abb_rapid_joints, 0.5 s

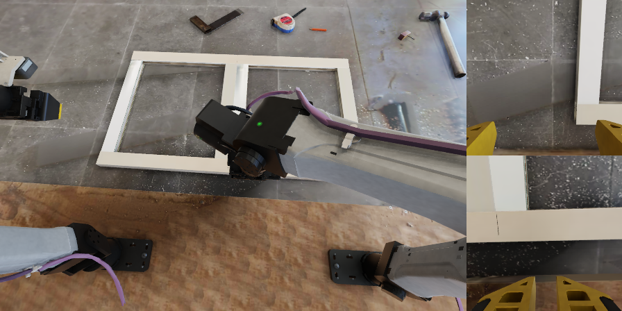R joints 60 103 79 -60 11 61, 204 -23 109, 21 -1 -98, -3 -100 0, 11. L joints 33 91 78 -62 9 32, 298 469 169, 30 0 -95, -1 -100 0, 69. Camera 51 1 566, 37 4 -93, 5 -100 -3
T_ROB_R: MoveAbsJ [59.6,102.8,78.9,-60.2,10.8,60.8], vmax, fine, tool0;
T_ROB_R: g_MoveTo 11.0;
T_ROB_L: MoveAbsJ [32.6,90.9,77.6,-62.0,9.3,31.7], vmax, fine, tool0;
T_ROB_L: g_MoveTo 68.6;

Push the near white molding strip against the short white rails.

T_ROB_R: MoveAbsJ [50.9,89.6,67.3,-59.6,10.2,50.8], vmax, fine, tool0;
T_ROB_R: g_MoveTo 18.5;
T_ROB_L: g_MoveTo 68.9;
